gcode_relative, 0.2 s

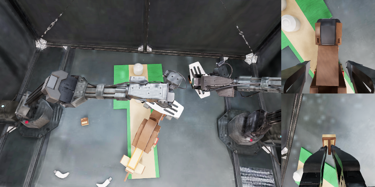R 204 -236 101, 54 -5 -84, -78 -41 -47, 5. L 9 -77 175, 16 -4 -99, -41 -91 -3, 62. Camera -260 -17 867, 44 2 -90, 8 -100 1

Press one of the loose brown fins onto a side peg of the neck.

T1 G91 G1 X-18.4 Y2.7 Z1.8 A-2.8 B-2.8 C7.5 S0.0
T2 G91 G1 X-0.8 Y0.3 Z0.3 A-0.2 B0.2 C-0.1 S61.7
